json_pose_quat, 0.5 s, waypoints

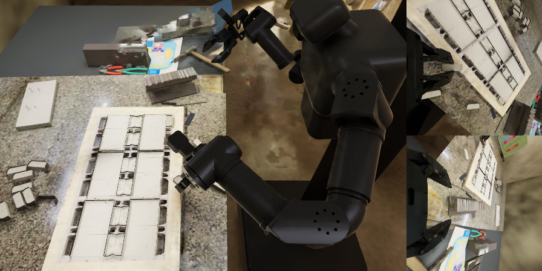R 373 -430 139, 73 33 -59, 39 -92 -4, 95. L 443 192 81, 33 -30 -89, -66 -75 1, 23. Camera 377 726 931, 0 -66 -75, -100 0 0
{"right": {"position": [0.373, -0.430, 0.139], "rotation": [0.106, -0.876, -0.170, -0.440], "gripper": 0.095}, "left": {"position": [0.443, 0.192, 0.081], "rotation": [0.086, 0.912, -0.340, 0.214], "gripper": 0.023}}

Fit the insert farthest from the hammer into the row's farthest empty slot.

{"left": {"position": [0.479, 0.179, 0.081], "rotation": [0.112, 0.829, -0.516, 0.183], "gripper": 0.007}}
